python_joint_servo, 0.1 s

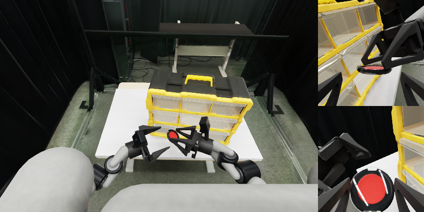R joints 33 34 -7 -128 20 5 -49, 401 -8 198, 41 91 -4, 88 -41 -23, 58. L joints 26 49 -14 -118 11 -32 -37, 386 44 202, 40 -92 1, -88 -39 -27, 78. Torso joints 627. Camera 64 58 704, 70 0 -72, 0 -100 0
right.servo_j([0.577, 0.589, -0.125, -2.243, 0.347, 0.086, -0.858])
right.gripper.move(0.058)
left.servo_j([0.450, 0.861, -0.245, -2.055, 0.186, -0.562, -0.643])
left.gripper.move(0.078)
torso.move(0.627)

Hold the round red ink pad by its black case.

right.servo_j([0.579, 0.588, -0.131, -2.248, 0.353, 0.087, -0.849])
right.gripper.move(0.051)
